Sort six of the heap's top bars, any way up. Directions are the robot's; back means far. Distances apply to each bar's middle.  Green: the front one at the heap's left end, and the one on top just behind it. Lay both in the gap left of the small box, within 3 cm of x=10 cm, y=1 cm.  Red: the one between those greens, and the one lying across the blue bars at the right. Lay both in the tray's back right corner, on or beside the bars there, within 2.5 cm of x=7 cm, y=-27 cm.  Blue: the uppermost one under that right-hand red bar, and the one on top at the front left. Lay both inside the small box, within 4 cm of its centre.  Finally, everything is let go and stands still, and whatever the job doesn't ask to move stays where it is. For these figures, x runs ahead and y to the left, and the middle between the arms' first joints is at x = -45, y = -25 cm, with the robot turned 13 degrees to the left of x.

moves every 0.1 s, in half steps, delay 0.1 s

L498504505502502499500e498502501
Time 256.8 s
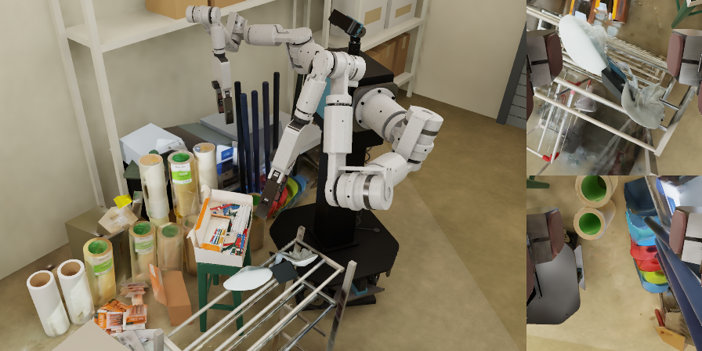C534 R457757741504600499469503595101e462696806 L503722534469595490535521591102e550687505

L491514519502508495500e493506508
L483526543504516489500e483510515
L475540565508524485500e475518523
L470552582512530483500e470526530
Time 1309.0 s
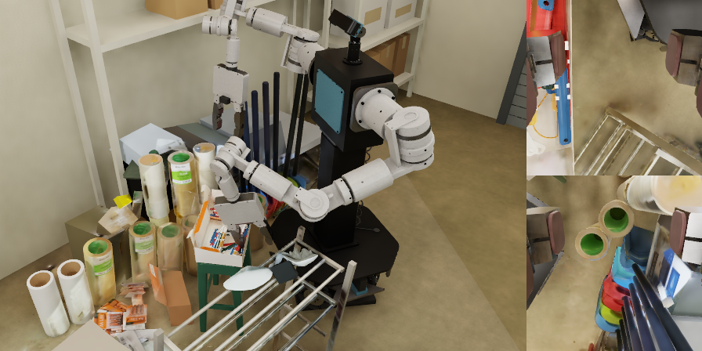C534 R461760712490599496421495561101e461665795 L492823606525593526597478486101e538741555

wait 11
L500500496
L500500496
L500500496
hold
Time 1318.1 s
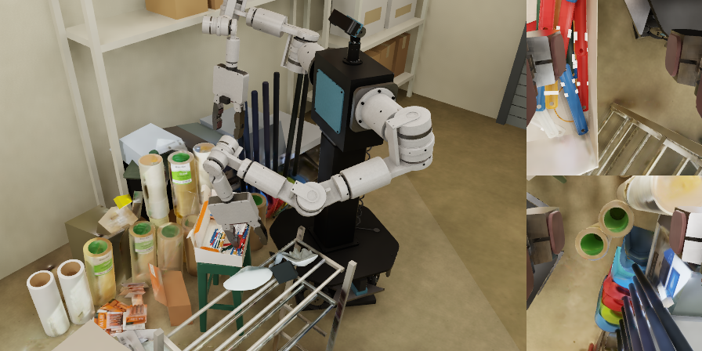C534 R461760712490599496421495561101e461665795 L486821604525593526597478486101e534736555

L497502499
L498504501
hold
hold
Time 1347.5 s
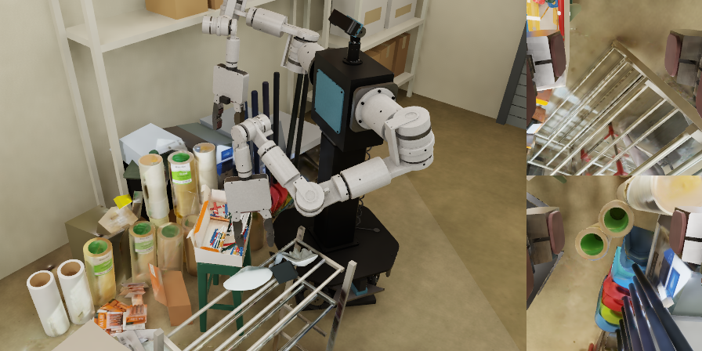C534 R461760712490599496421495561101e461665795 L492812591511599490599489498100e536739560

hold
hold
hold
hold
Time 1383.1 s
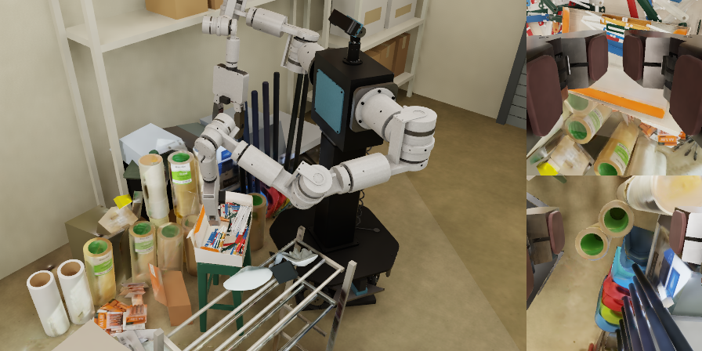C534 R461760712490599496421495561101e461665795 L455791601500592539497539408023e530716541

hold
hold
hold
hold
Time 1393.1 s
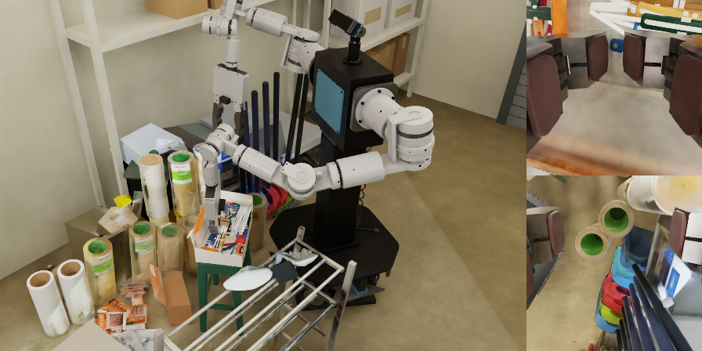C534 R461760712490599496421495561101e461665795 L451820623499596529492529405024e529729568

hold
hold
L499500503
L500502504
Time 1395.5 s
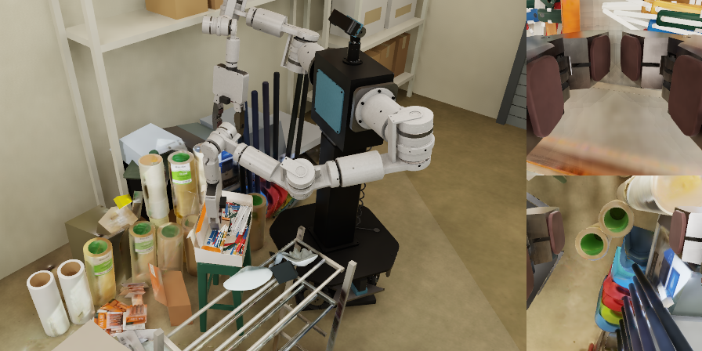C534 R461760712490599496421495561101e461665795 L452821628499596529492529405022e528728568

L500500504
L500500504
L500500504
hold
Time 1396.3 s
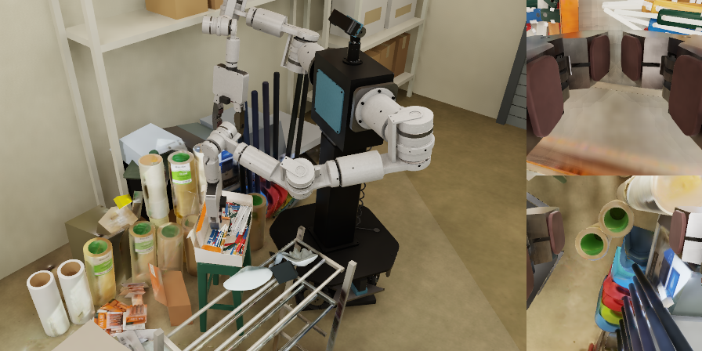C534 R461760712490599496421495561101e461665795 L452821629499596529492529405022e528728568

hold
hold
hold
hold
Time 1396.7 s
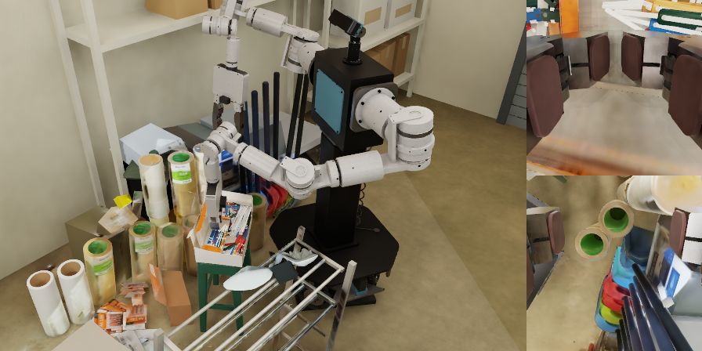C534 R461760712490599496421495561101e461665795 L452821629499596529492529405022e528728568

hold
hold
hold
hold
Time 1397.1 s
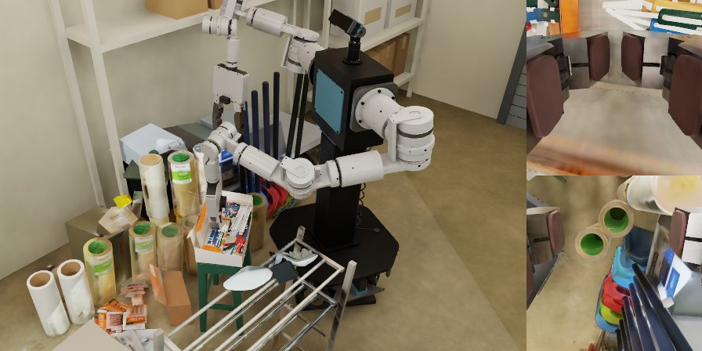C534 R461760712490599496421495561101e461665795 L452821629499596529492529405022e528728568

hold
hold
hold
hold
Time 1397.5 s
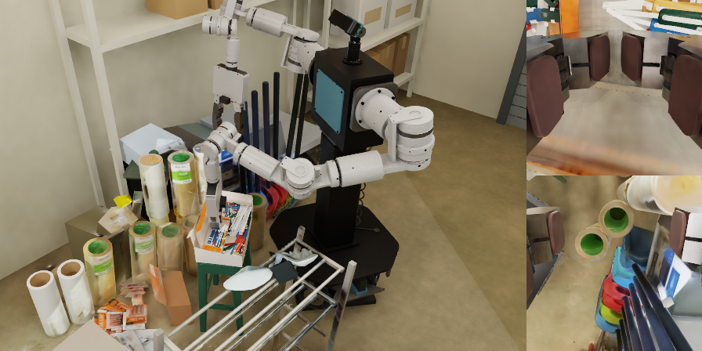C534 R461760712490599496421495561101e461665795 L452821629499596529492529405022e528728568

hold
hold
hold
hold
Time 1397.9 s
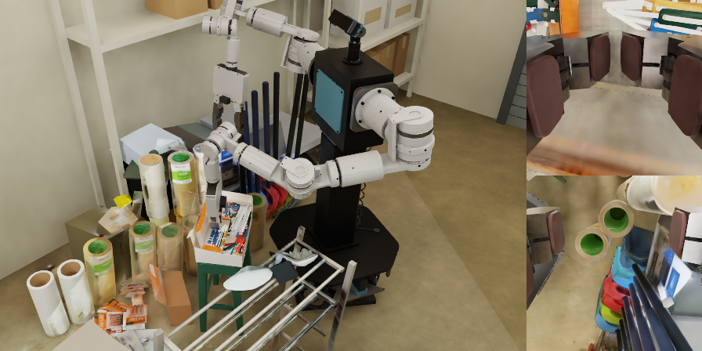C534 R461760712490599496421495561101e461665795 L452821629499596529492529405022e528728569

hold
hold
hold
hold
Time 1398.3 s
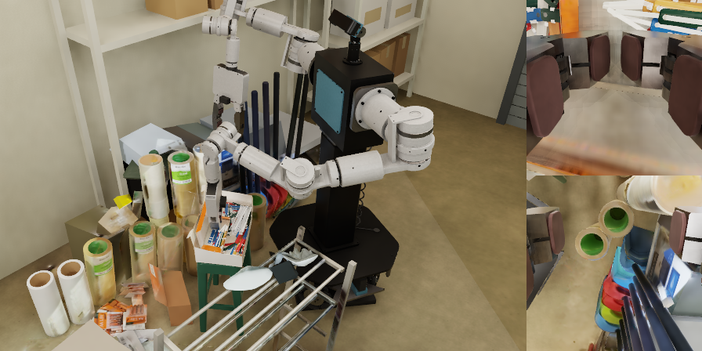C534 R461760712490599496421495561101e461665795 L452821629499596529492529405022e528728569

hold
hold
hold
hold
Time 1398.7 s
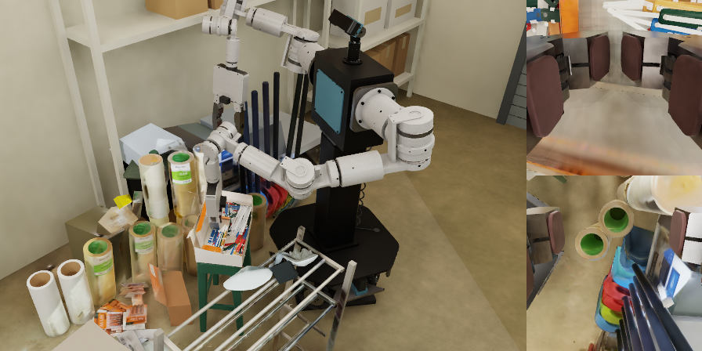C534 R461760712490599496421495561101e461665795 L452821629499596529492529405022e528728569

hold
hold
hold
hold
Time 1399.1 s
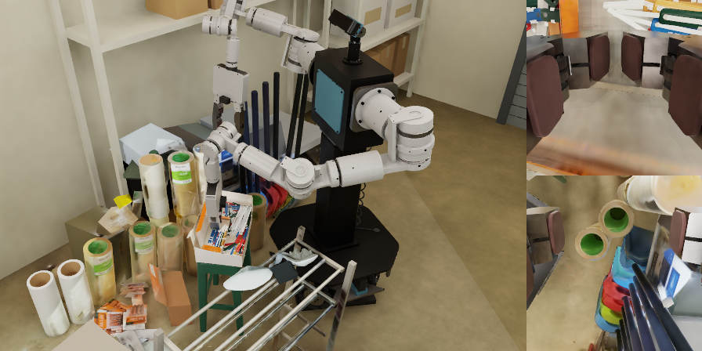C534 R461760712490599496421495561101e461665795 L452821629499596529492529405022e528728569

hold
hold
hold
hold
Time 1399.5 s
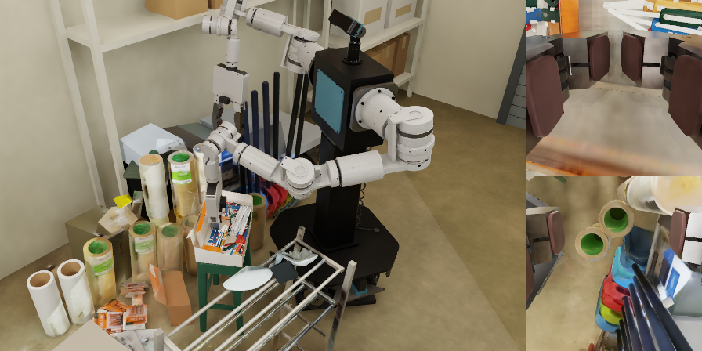C534 R461760712490599496421495561101e461665795 L452821629499596529492529405022e528728569

hold
hold
hold
hold
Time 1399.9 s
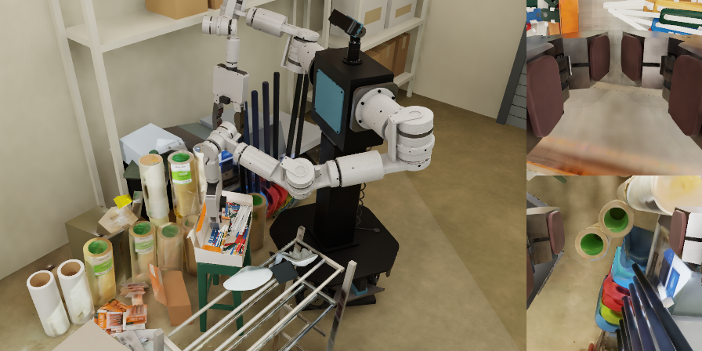C534 R461760712490599496421495561101e461665795 L452821629499596529492529405022e528728569

hold
hold
hold
hold
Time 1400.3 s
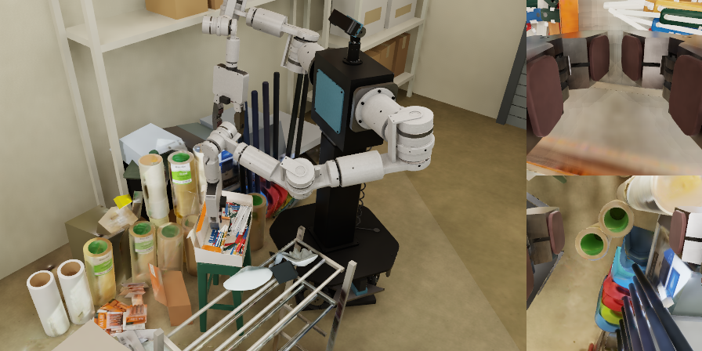C534 R461760712490599496421495561101e461665795 L452821629499596529492529405023e528728569

hold
hold
hold
hold
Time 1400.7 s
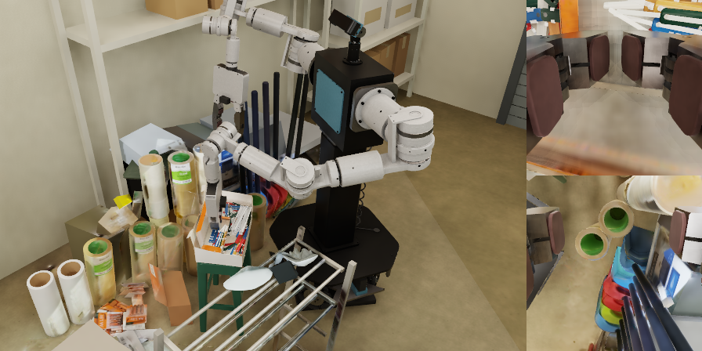C534 R461760712490599496421495561101e461665795 L452821629499596529492529405022e528728569

hold
hold
hold
hold
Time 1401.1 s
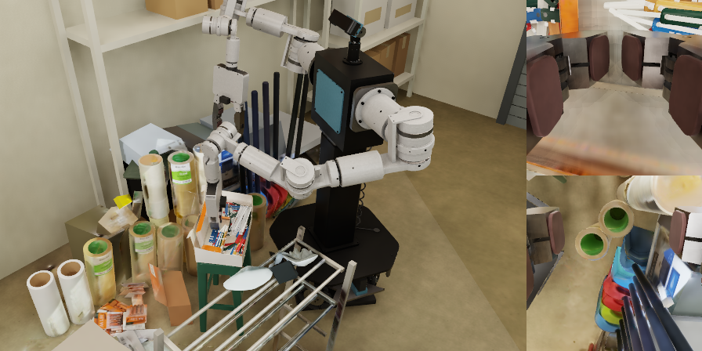C534 R461760712490599496421495561101e461665795 L452821629499596529492529405023e528728569

hold
hold
hold
hold
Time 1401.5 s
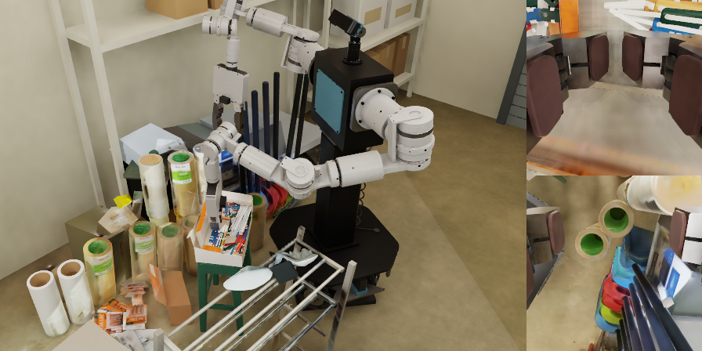C534 R461760712490599496421495561101e461665795 L452821629499596529492529405023e528728568

L501468493
L501438484
L502426486
L507426490
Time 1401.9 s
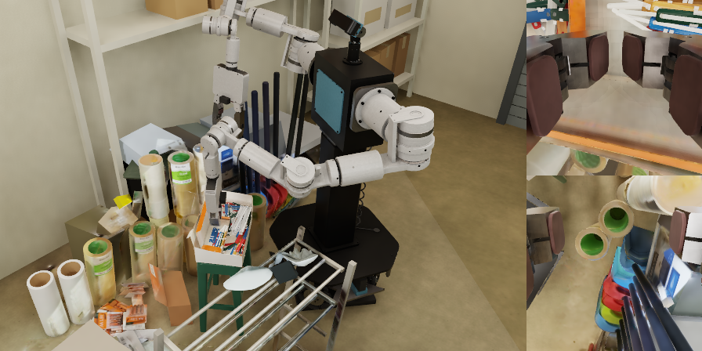C534 R461760712490599496421495561101e461665795 L453813627499596529492528404022e527725567

L514428493493500499500
L519430493487500500500
L524430495482500500500
L531432495480498500500
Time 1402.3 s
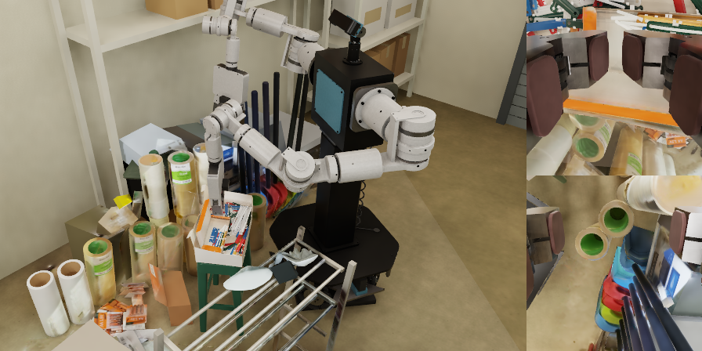C534 R461760712490599496421495561101e461665795 L457798625500597522493522403022e525719566

L517460499487500501500
L504488503
hold
hold
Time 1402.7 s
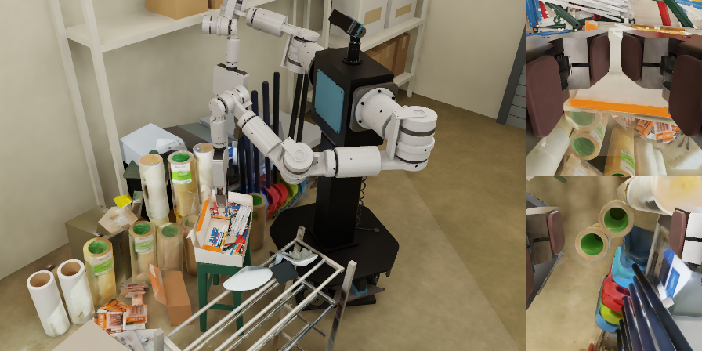C534 R461760712490599496421495561101e461665795 L460791625500599515493515401022e523714570

hold
hold
hold
L529484500493498499540
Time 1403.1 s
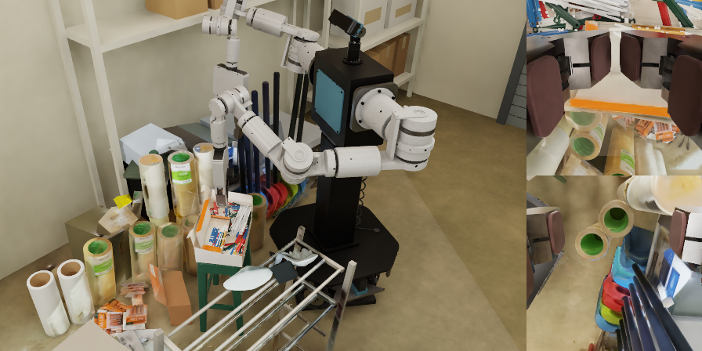C534 R461760712490599496421495561101e461665795 L460791625500599515493515401022e523714570

L560466501484498499540
L570458503482500500540
L571458504482500500539
L539476504489500501522e496484506
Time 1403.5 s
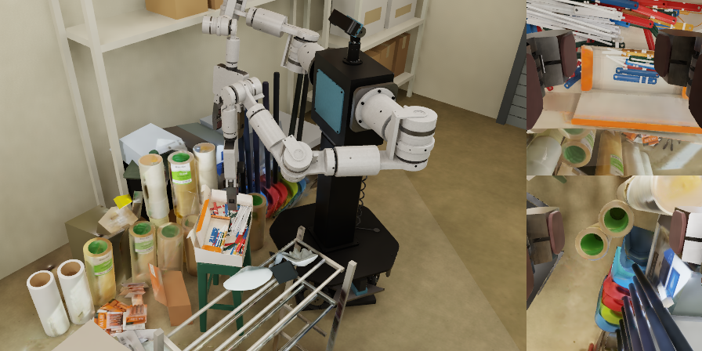C534 R461760712490599496421495561101e461665795 L472785624501600504495504400089e523714572

L509492505e496486495
L498498496
hold
hold
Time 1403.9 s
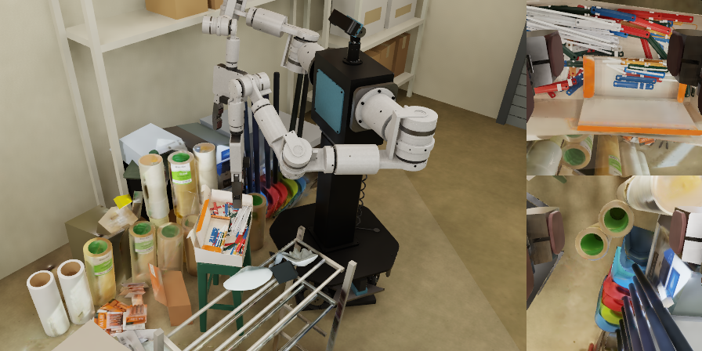C534 R461760712490599496421495561101e461665795 L475783626501600502494502400101e523712574

hold
hold
hold
hold
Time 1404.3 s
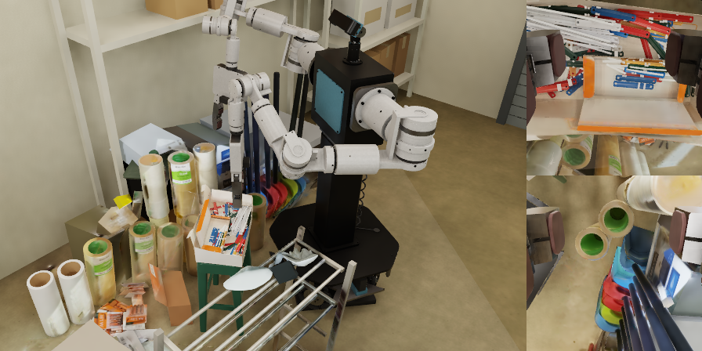C534 R461760712490599496421495561101e461665795 L475783626501600502494502400101e523712574

hold
hold
hold
hold
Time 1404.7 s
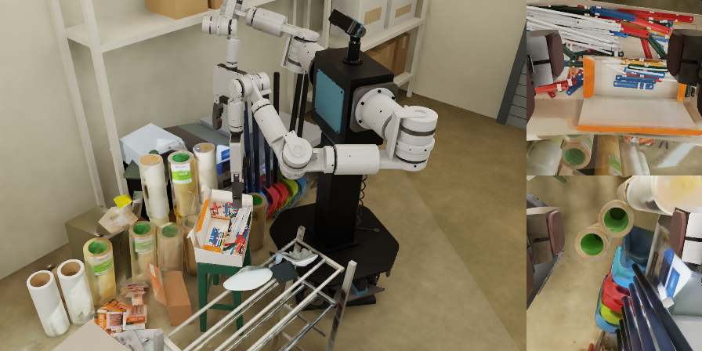C534 R461760712490599496421495561101e461665795 L475783626501600502494502400102e523712574

hold
hold
hold
hold
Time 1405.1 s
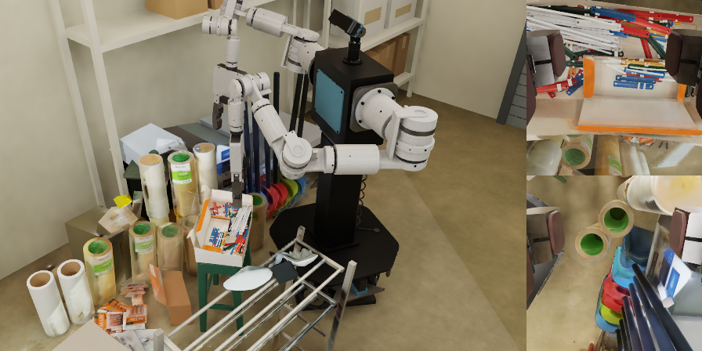C534 R461760712490599496421495561101e461665795 L475783626501600502494502400101e523712574

hold
hold
hold
hold
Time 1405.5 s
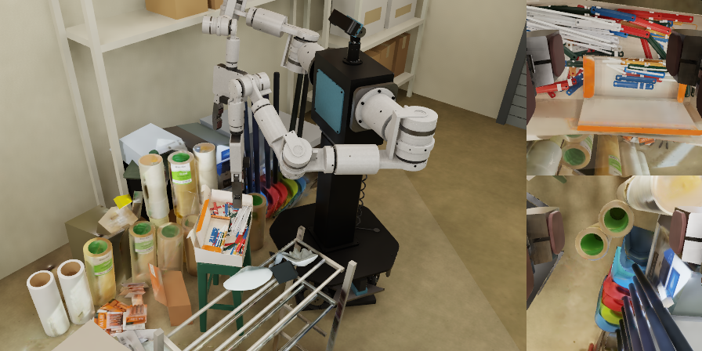C534 R461760712490599496421495561101e461665795 L475783626501600502494502400102e523712574

hold
hold
hold
hold
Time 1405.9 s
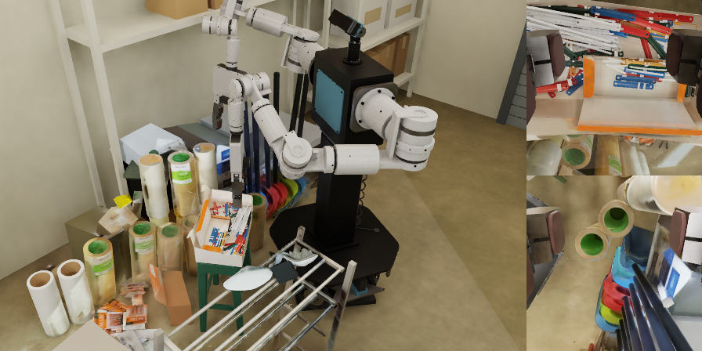C534 R461760712490599496421495561101e461665795 L475783626501600502494502400101e523712574

hold
hold
hold
hold
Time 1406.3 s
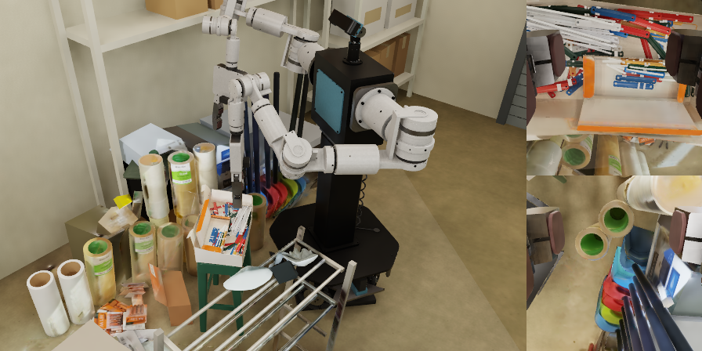C534 R461760712490599496421495561101e461665795 L475783626501600502494502400102e523712574

hold
hold
hold
hold
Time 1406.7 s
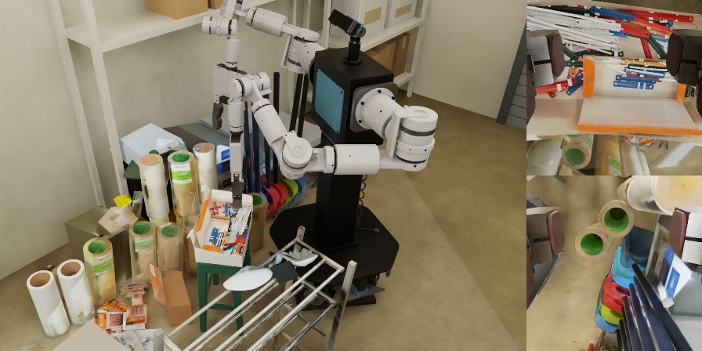C534 R461760712490599496421495561101e461665795 L475783626501600502494502400101e523712574

hold
hold
hold
hold
